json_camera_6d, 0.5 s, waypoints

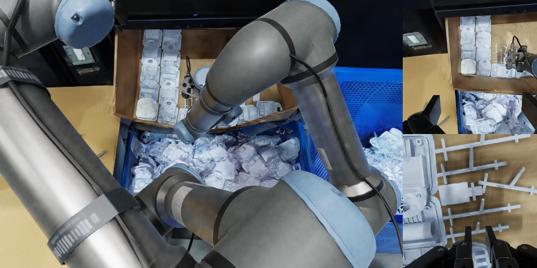R 31 -152 1170, 6 8 100, 16 -99 7, 17. L -222 -233 610, 2 5 100, 100 4 -2, 88. Camera 856, -3 -56 -83
{"right": {"position": [0.031, -0.152, 1.170], "rotation": [-0.986, -0.153, 0.066, 0.157, -0.985, 0.067], "gripper": 0.017}, "left": {"position": [-0.222, -0.233, 0.610], "rotation": [0.036, -0.998, 0.045, 0.999, 0.035, -0.022], "gripper": 0.088}}

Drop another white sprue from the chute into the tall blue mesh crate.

{"right": {"position": [0.031, -0.150, 1.195], "rotation": [-0.987, -0.149, 0.065, 0.153, -0.986, 0.069], "gripper": 0.000}, "left": {"position": [-0.222, -0.233, 0.610], "rotation": [0.036, -0.998, 0.044, 0.999, 0.035, -0.022], "gripper": 0.088}}
